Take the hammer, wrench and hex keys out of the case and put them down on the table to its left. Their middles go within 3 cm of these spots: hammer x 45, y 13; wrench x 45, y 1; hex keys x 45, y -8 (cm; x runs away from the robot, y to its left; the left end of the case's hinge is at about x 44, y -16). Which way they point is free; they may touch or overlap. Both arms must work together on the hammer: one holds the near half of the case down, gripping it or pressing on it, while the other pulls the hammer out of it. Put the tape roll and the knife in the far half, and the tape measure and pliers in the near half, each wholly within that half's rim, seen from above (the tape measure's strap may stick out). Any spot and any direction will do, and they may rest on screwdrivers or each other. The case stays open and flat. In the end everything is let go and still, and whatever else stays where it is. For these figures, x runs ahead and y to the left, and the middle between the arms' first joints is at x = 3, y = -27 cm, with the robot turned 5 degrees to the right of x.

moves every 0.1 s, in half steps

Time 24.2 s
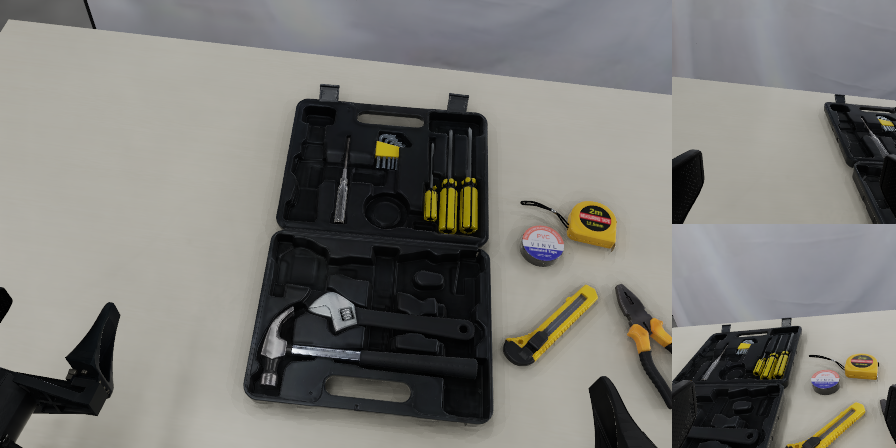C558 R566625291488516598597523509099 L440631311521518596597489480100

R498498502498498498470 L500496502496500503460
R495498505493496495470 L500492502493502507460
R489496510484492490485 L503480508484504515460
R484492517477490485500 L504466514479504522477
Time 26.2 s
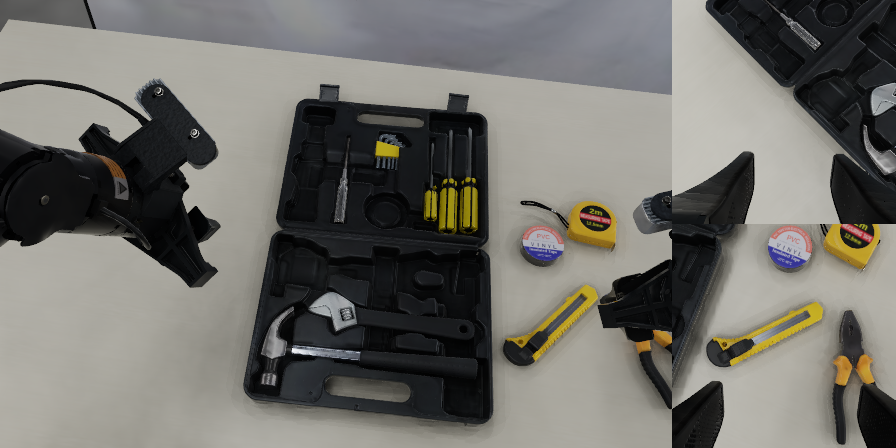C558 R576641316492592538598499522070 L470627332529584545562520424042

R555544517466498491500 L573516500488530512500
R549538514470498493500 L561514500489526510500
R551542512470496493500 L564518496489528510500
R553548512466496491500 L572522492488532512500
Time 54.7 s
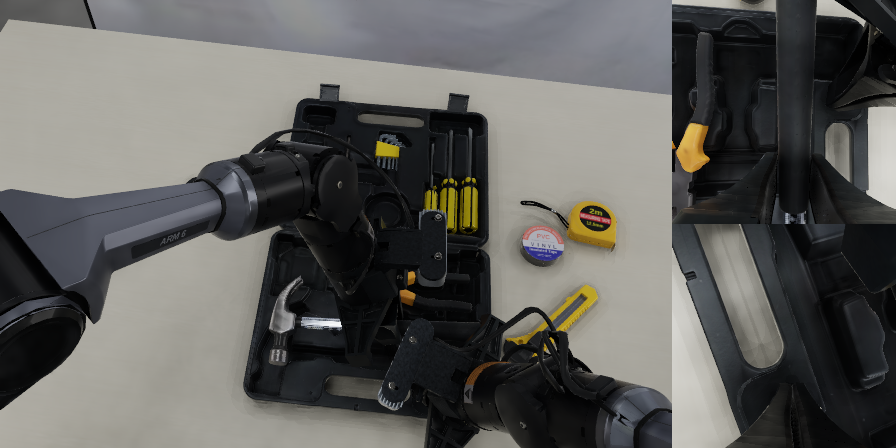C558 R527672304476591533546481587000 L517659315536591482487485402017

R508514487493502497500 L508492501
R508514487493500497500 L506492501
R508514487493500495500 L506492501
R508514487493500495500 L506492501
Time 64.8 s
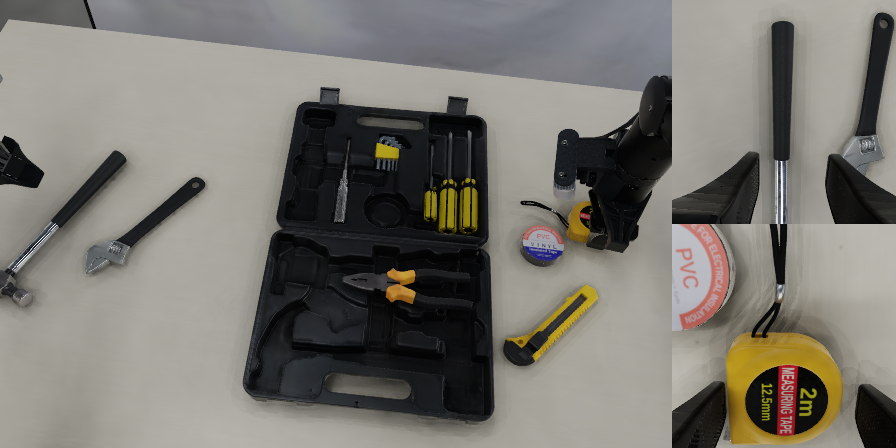C558 R586676361501600506526494596066 L410654363535591522584480450037

R495512497 L495488507
R496504499 L495490507
L495490507
L495490507
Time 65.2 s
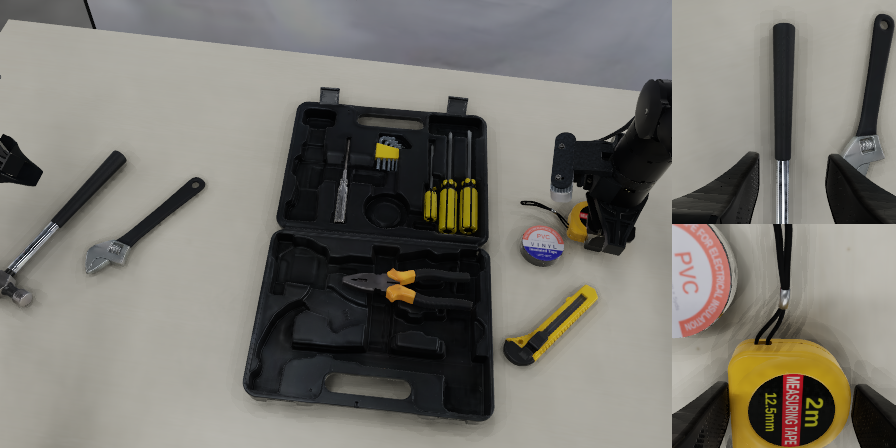C558 R585678360500600505526495596064 L410653363534591522584481449037

R500498500500500500460 L497492505
R500498500500500500460 L498494502
R500500500500500500460
R500500500500500500460
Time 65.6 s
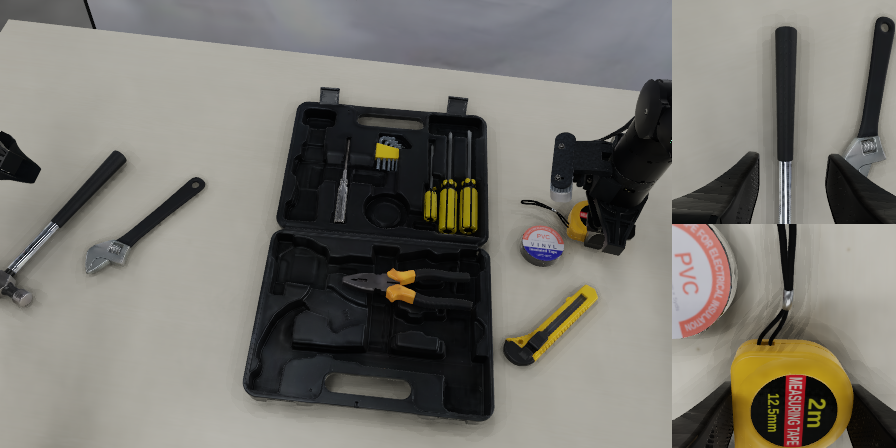C558 R585678360500600505526495596057 L409653364534591523584482449037

R500498500500500500460
R500490502
R501482504504500499490
R501462508508500499490
R502448510510500498490
R500444510512500498490
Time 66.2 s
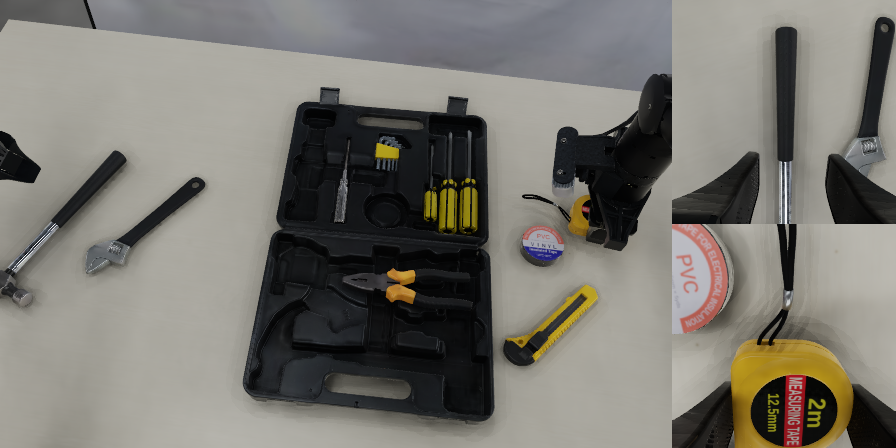C558 R585674361501600508526492596057 L409652364534591523584482449037

R500446510512500500490
R501452506510500500490
R501460504506498499490
R502464502506498499490
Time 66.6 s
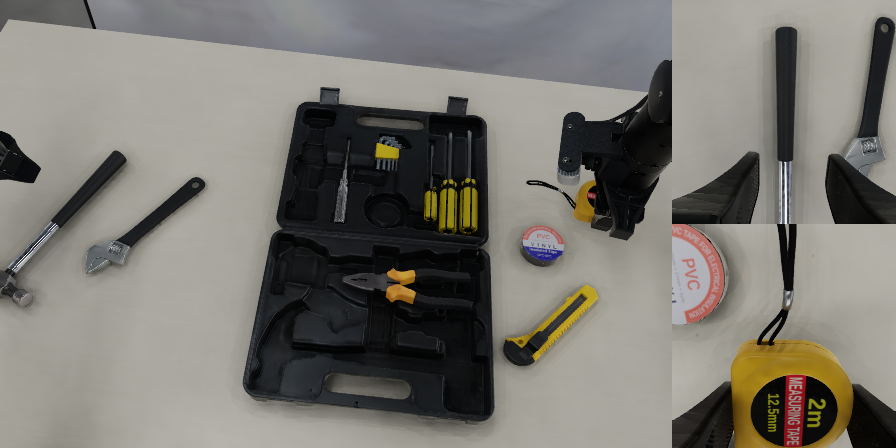C558 R585669362501599512526488596057 L409652364534591523584482449037

R503466504
R501468504
R503468504506500499490
R503466504506500499490
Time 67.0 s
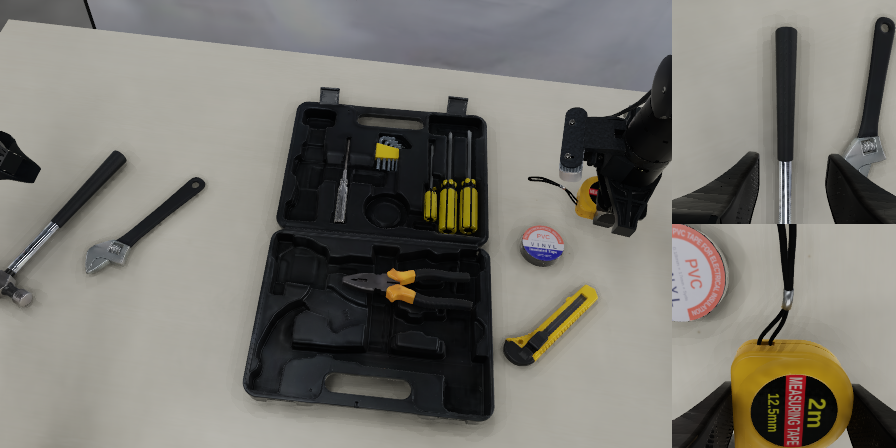C558 R585667363501599512526488596057 L409652364534591523584482449037

R503466504506500499490
R503472504
R502478502
R502480502
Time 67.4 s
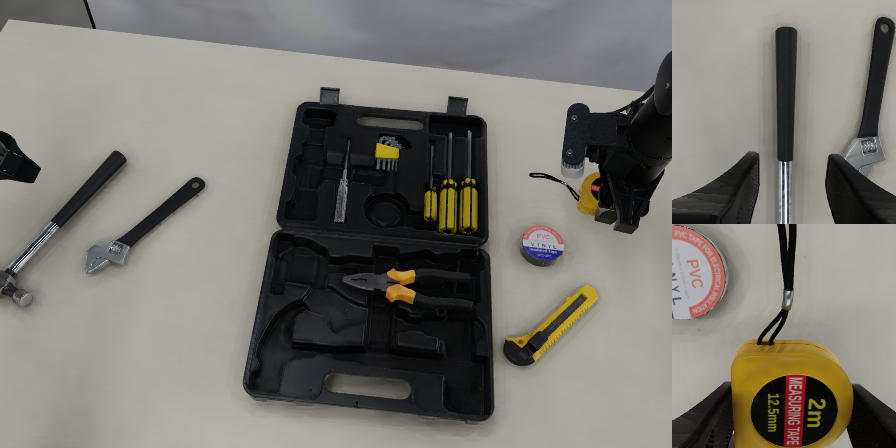C558 R585665363501599514526487596057 L409652364534591523584482449037

R503480504
R503480504
R503482504
R502488502
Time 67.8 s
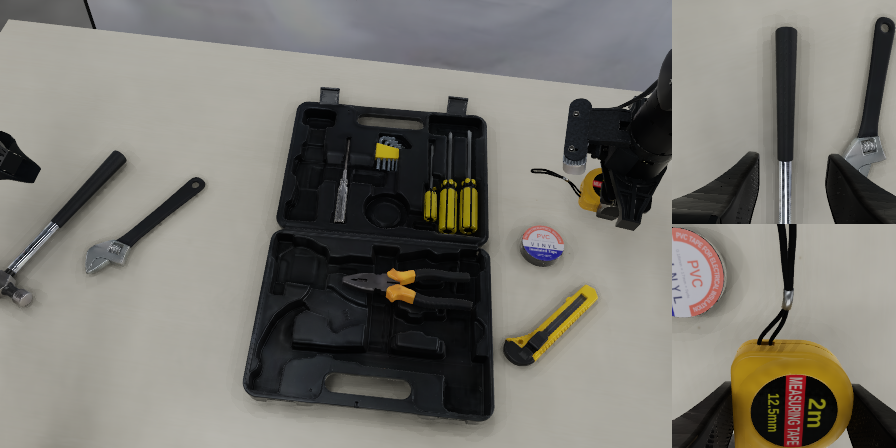C558 R585663363501599515526485595057 L409652364534591523584482449037

R502494502
hold
hold
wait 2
R491498491
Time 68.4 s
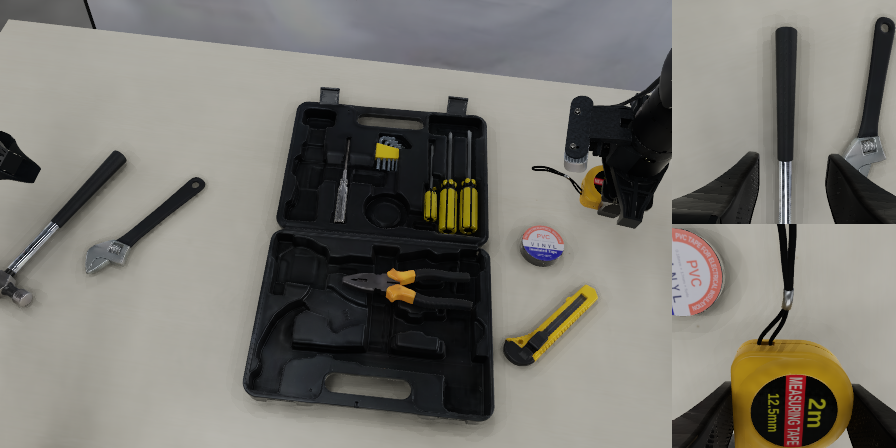C558 R585662363501599515526485595057 L409652364534591523584482449037

R479494483
R456492467
R436490454498500500490
R439492463
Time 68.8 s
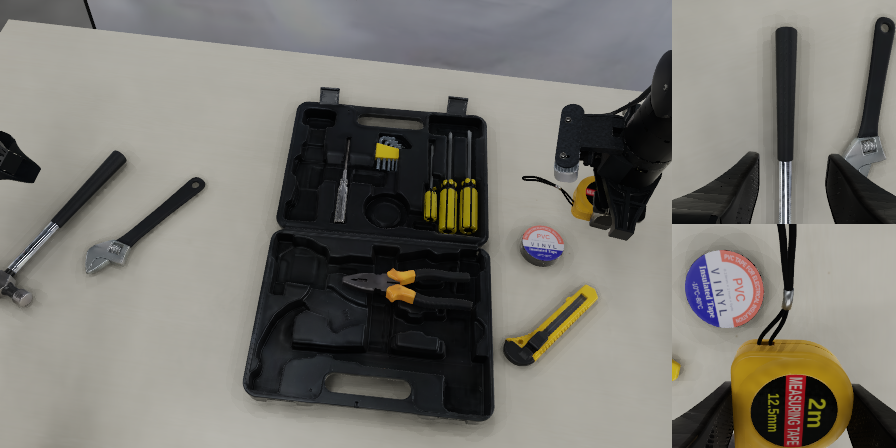C558 R579660357501599513527487595057 L409652364534591523584482449037

R437496464500498500490
R436500458498500500490
R433502450
R429504449
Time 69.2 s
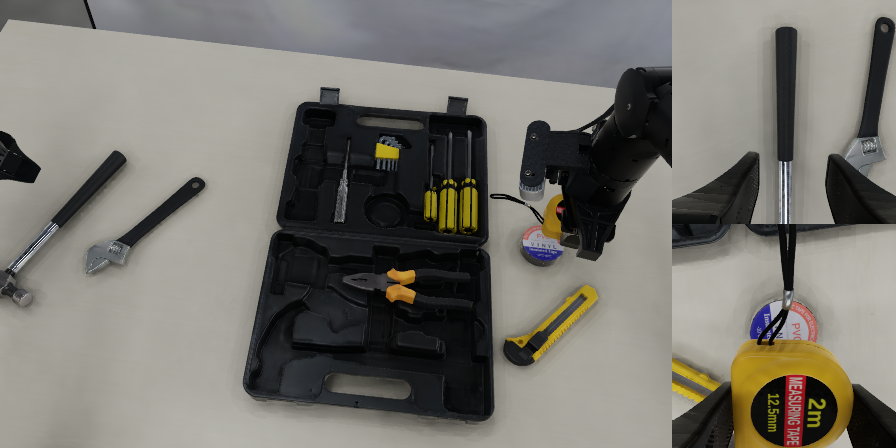C558 R569659349501599511527489596057 L409652364534591523584482449037

R427504449500500498490
R427504449
R429504449498500498490
R429504449
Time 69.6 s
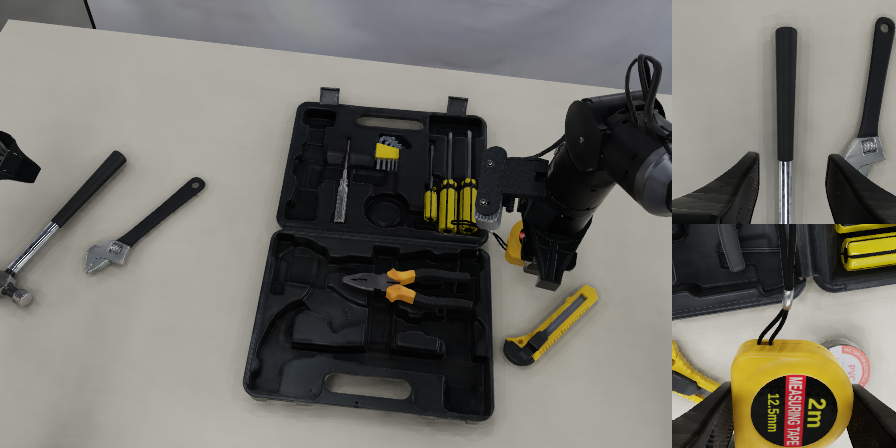C558 R558659341501599510526490596057 L409652364534591523584482449037

R429504447
R429504447498500500490
R429504447
R429504447
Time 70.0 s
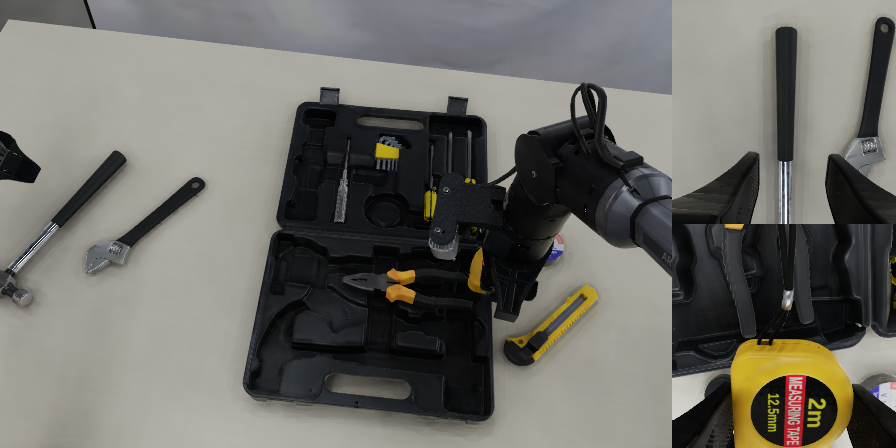C558 R545658331501600509526491596057 L409652364534591523584482449037

R428506445498500500490
R429506447
R431506446498500498490
R430508444498502498490
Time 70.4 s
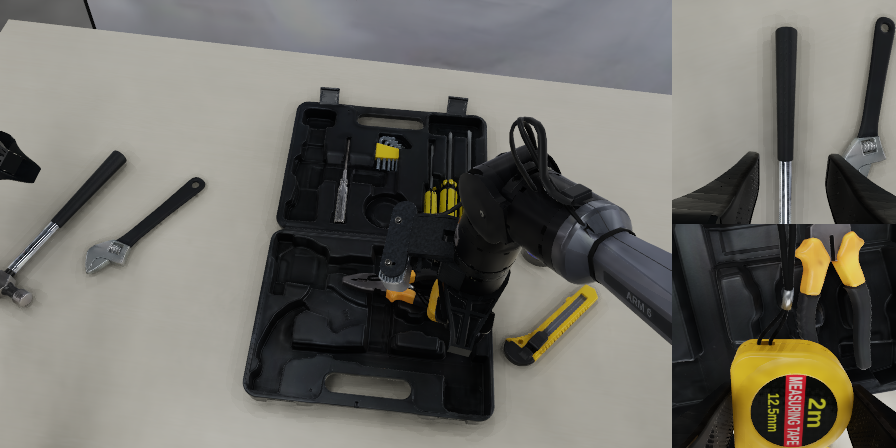C558 R533658323501600508526492596057 L409652364534591523584482449037

R435512446496502499490
R441514449
R459512460
R475524474
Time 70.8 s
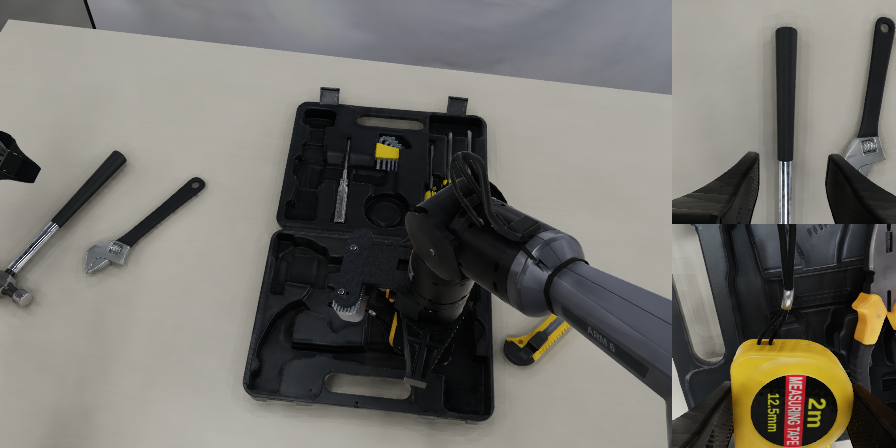C558 R524659316501600507526493596057 L409652364534591523584482449037

R487534482
R492540487
R492540491
R495540493
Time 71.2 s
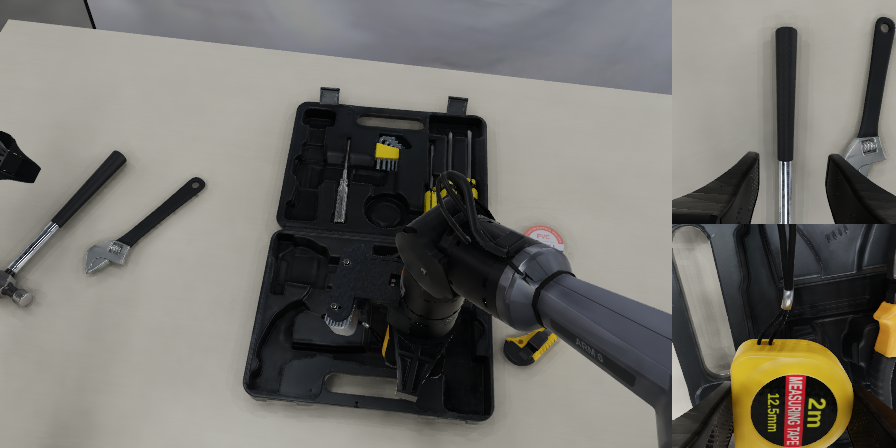C558 R523663314501600507527493596057 L409652364534591523584482449037

R497534494
R499532494
R499532496
R499534496
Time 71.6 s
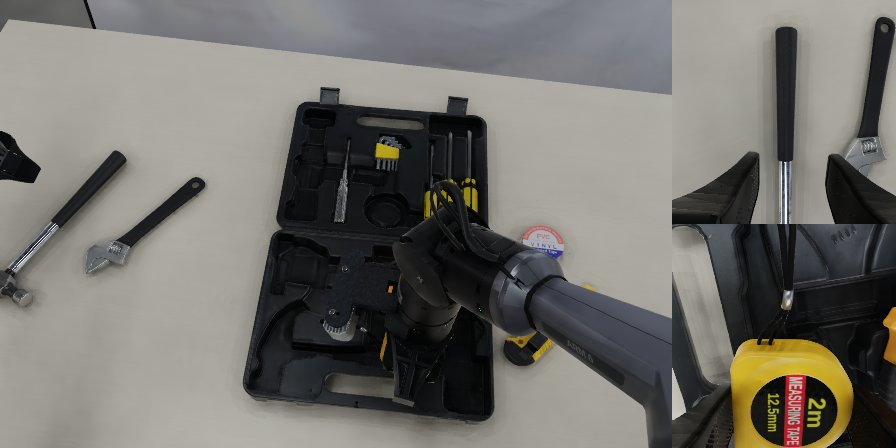C558 R522665314501600507527493596057 L409652364534591523584482449037

R501534496
R501528494
R501522494
R501518494
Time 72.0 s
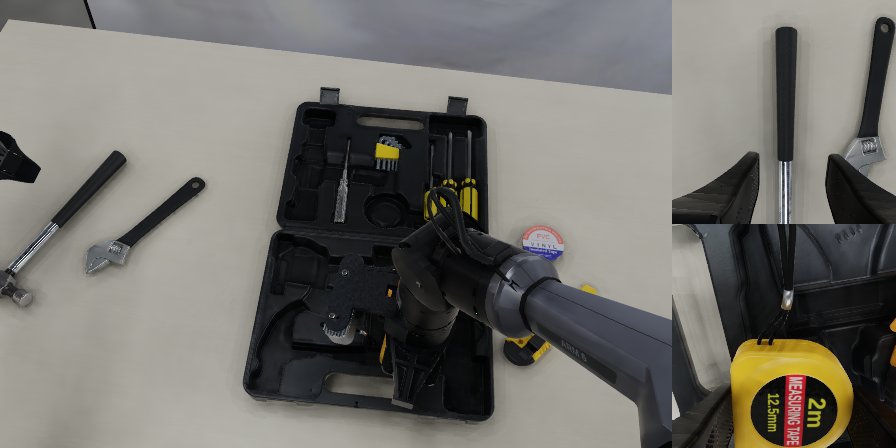C558 R522667314501600507527493596057 L409652364534591523584482449037

R501518496
R501518496
R501514496
R499508496
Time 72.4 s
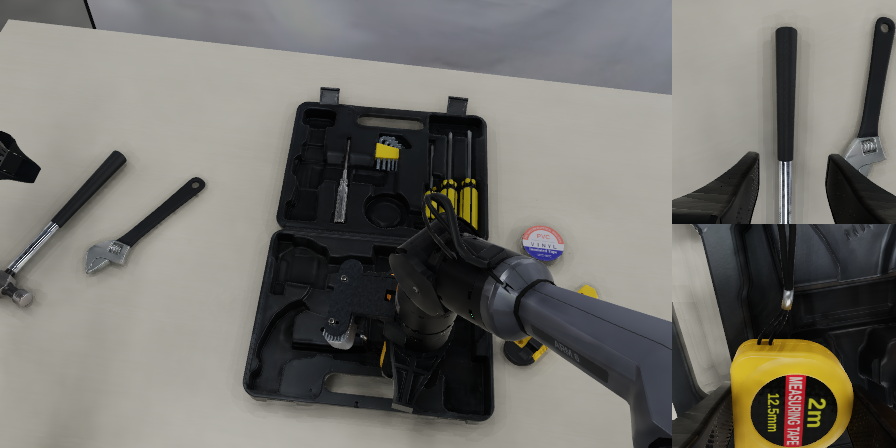C558 R522669313502600506527493596057 L409652364534591523584482449037

hold
hold
hold
hold
R500500500500500500518
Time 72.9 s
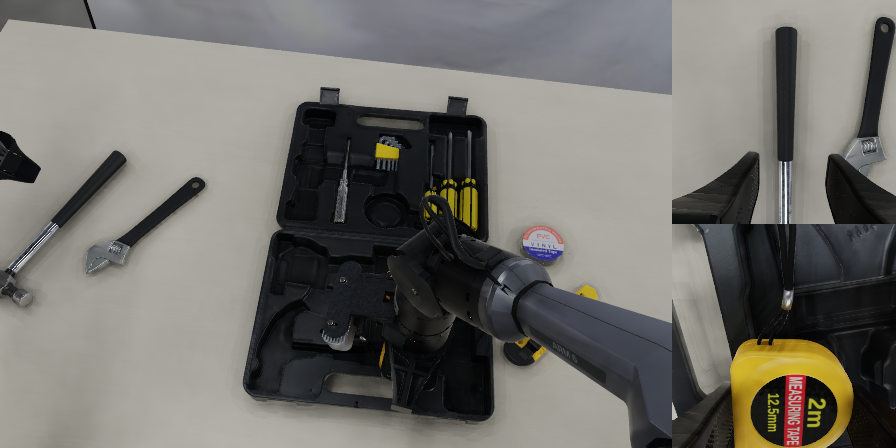C558 R522669313502600506527493596057 L409652364534591523584482449037

R500500500500500500518
R500500500500500500514
hold
hold
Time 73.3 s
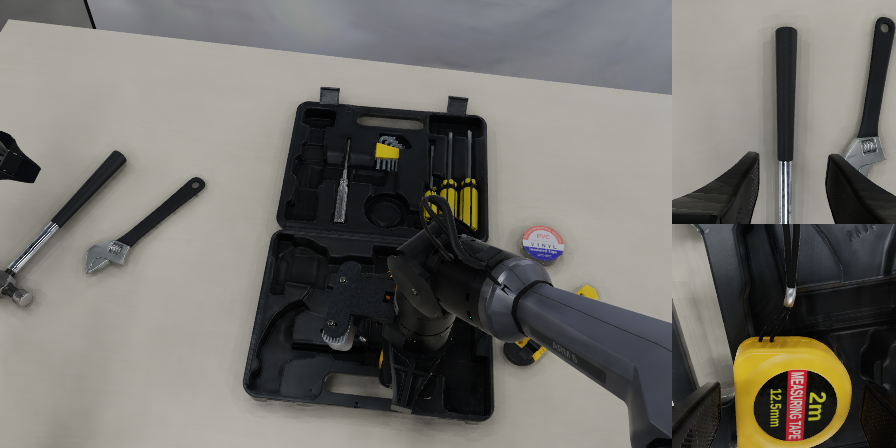C558 R522669313502600506527493596073 L409652364534591523584482449037

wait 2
R500484502503500504500
R499470504507500505500
R502444514512502510500
R505422521519506515500
R525436532514522514500
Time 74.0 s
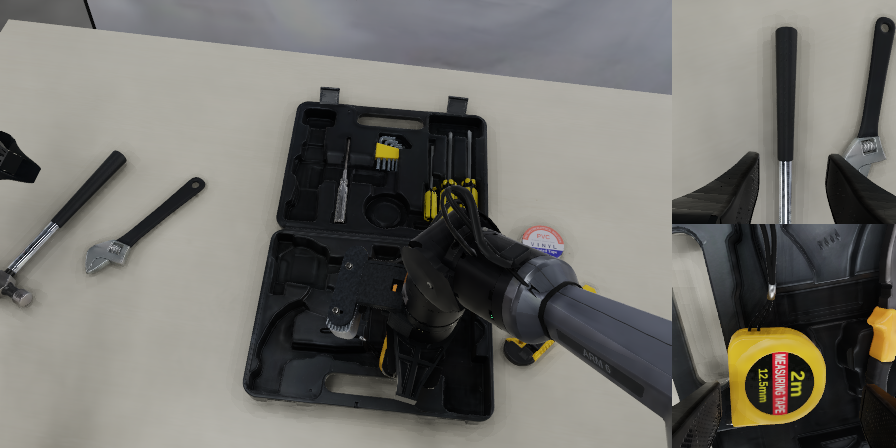C558 R523662315498599513529488595073 L409652364534591523584482449037

R543460540508536513500
R556482546504546512500
R561488549502550512500
R559488551504550512500
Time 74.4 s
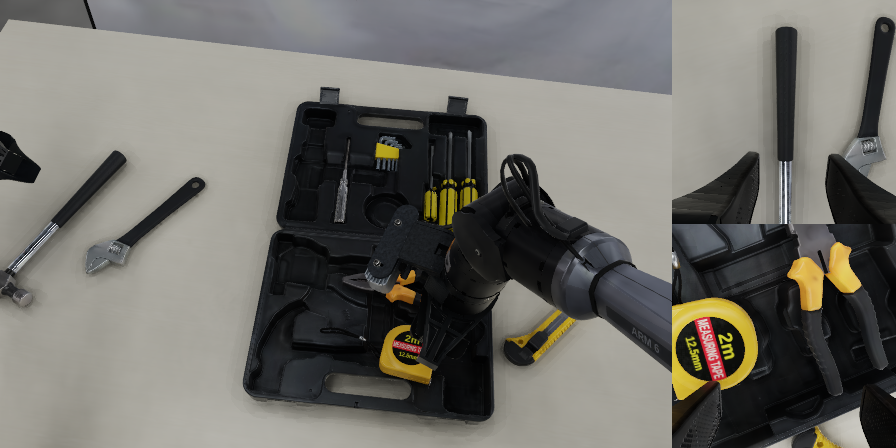C558 R533659322498599516550488586073 L409652364534591523584482449037

R557490552504550514500
R555492554502550514500
R557494554502550514500
R558496556502550512500
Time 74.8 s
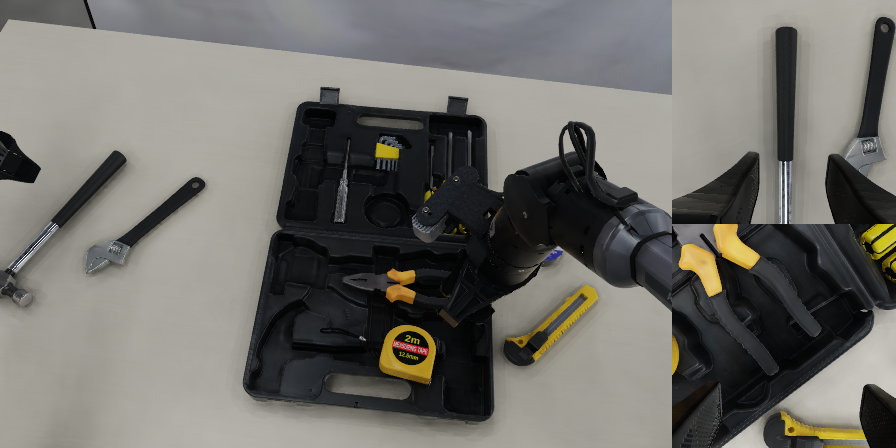C558 R543659330497598518572489569073 L409652364534591523584482449037

R559496553502552512500
R559496553502552512500
R559494553502550512500
R559494553502550512500
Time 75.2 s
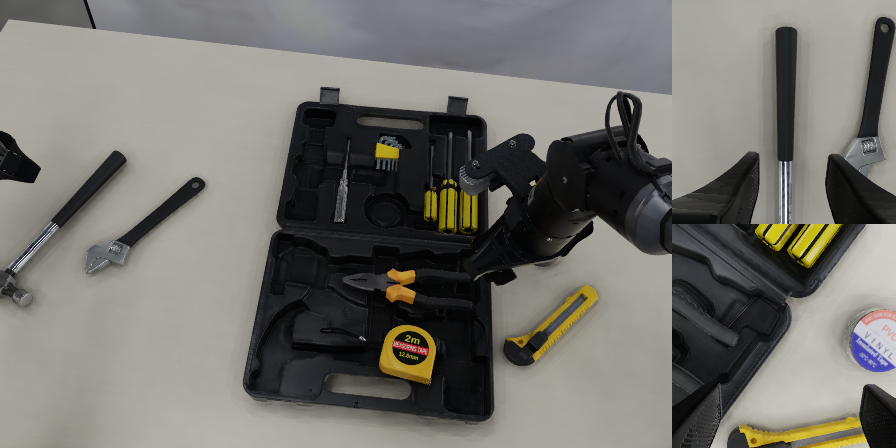C558 R553659339498598520588492546073 L409652364534591523584482449037

R561496549500550512500
R558496545500548512500
R551496538500544512500
R542496532500536510500
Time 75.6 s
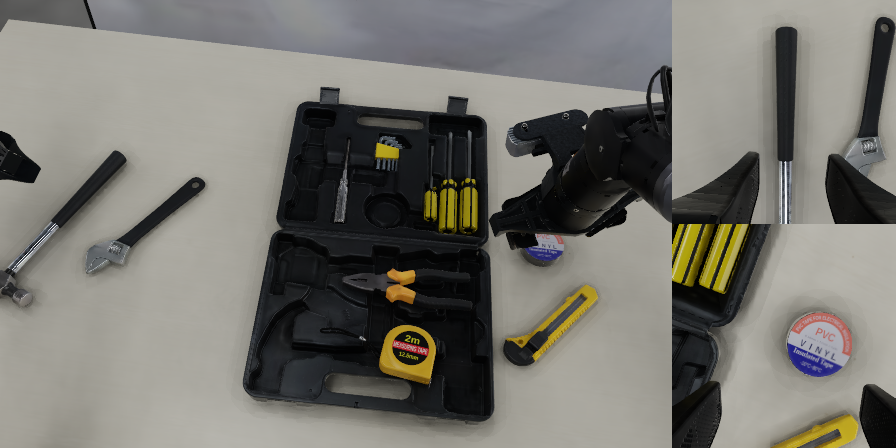C558 R562659346499598522597495525073 L409652364534591523584482449037

R532500525499530508500
R526502520499526508500
R521502517499524508500
R516500514499520506500
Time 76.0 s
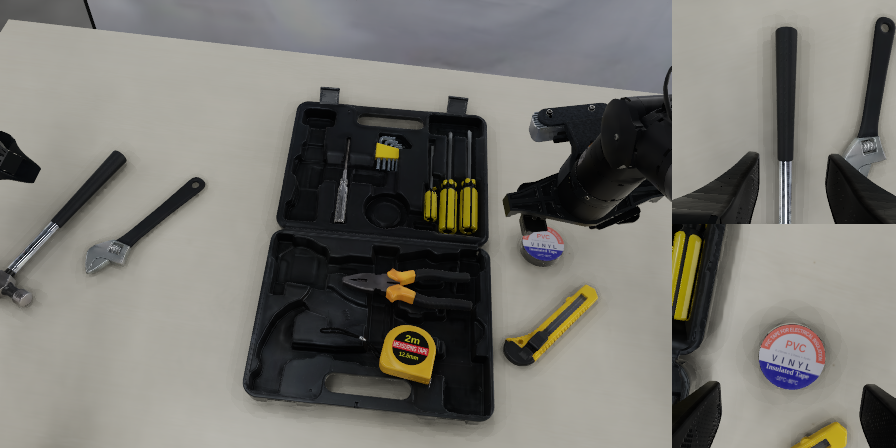C558 R567660350500598522600498509073 L409652364534591523584482449037

R512502510499514504500
R507508507499508504500
R507512505
R507512505
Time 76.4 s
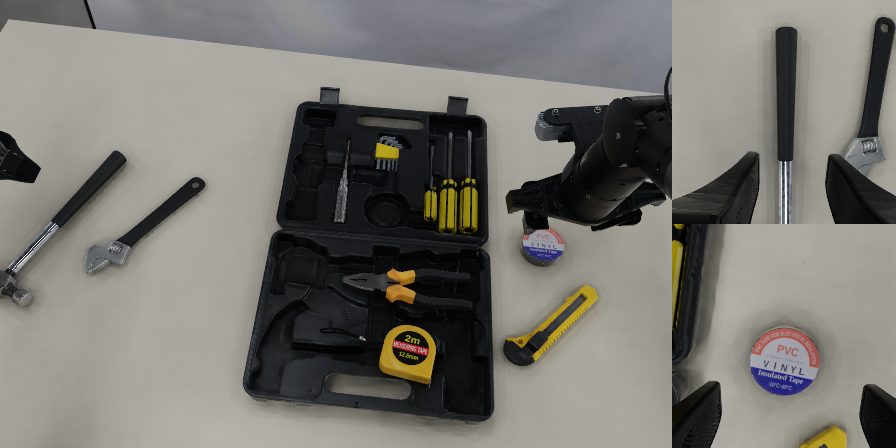C558 R568662351500598521600499505073 L409652364534591523584482449037

R505508507
R503502506
R501500504
R501498504
R501498504
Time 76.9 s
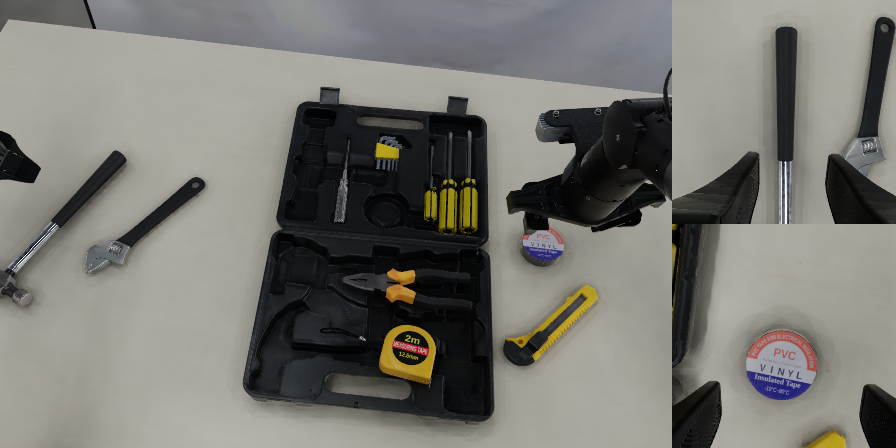C558 R569663351500598521600499505073 L409652364534591523584482449037

hold
hold
hold
hold
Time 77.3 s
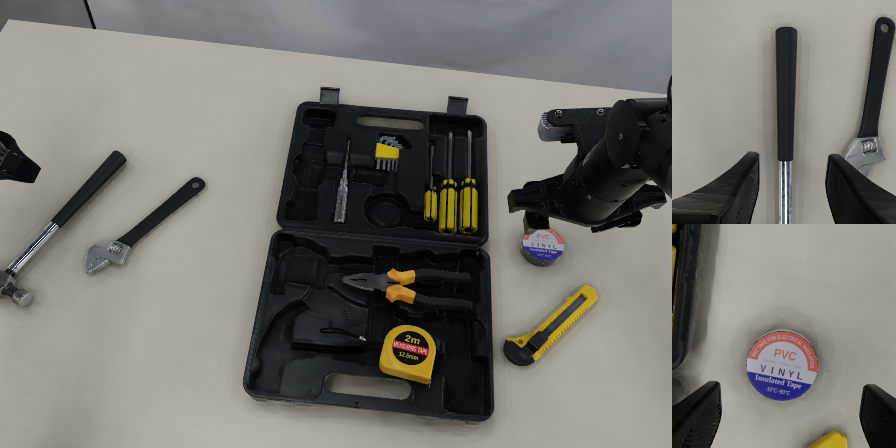C558 R569663351499598521600500504073 L409652364534591523584482449037

hold
hold
R499508504
R495520505
R493542505500498500500
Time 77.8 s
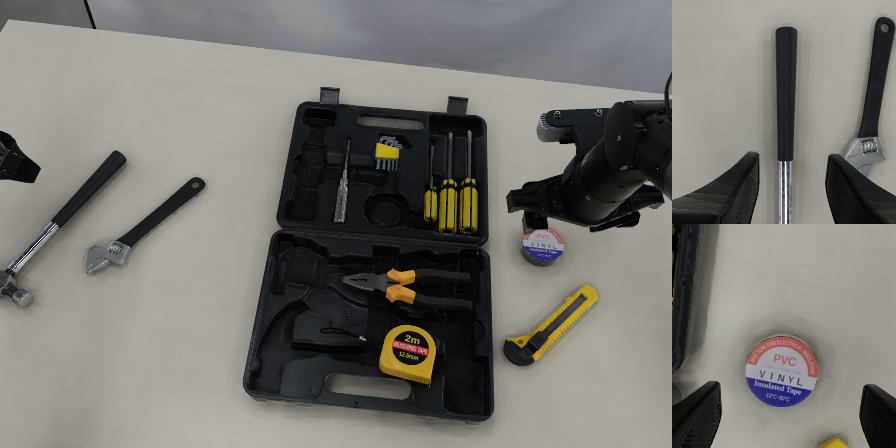C558 R569665352499598522600500504073 L409652364534591523584482449037

R488562504
R489570498
R489570494
R491554493
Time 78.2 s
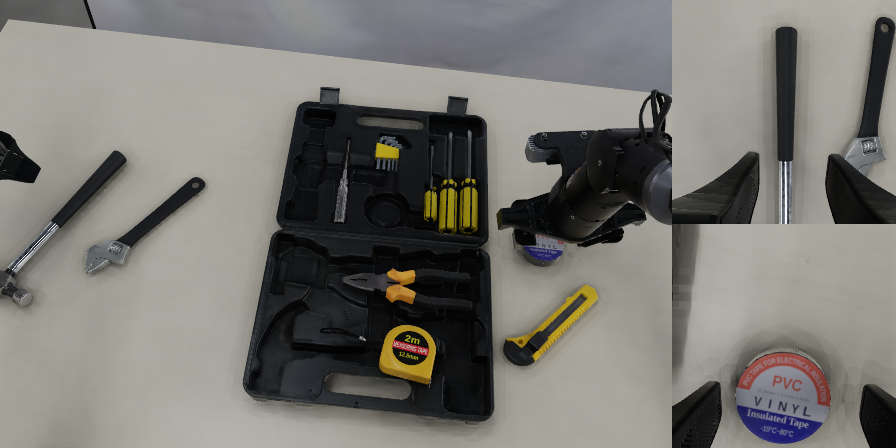C558 R568675353499598521600500504073 L409652364534591523584482449037

R493540495
R493522495500498500494
R493512495500498500494
R493506495
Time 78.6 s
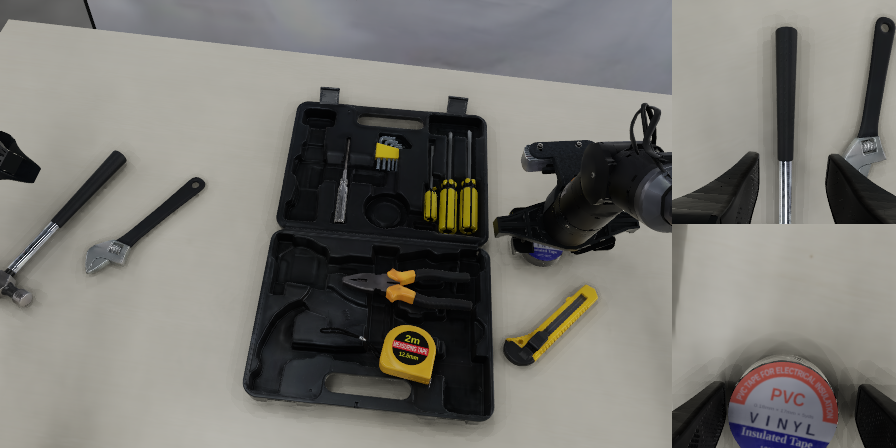C558 R568678353499597522600500504068 L409652364534591523584482449037

R493506493
R492506491
R493506493
R495504493498498500493
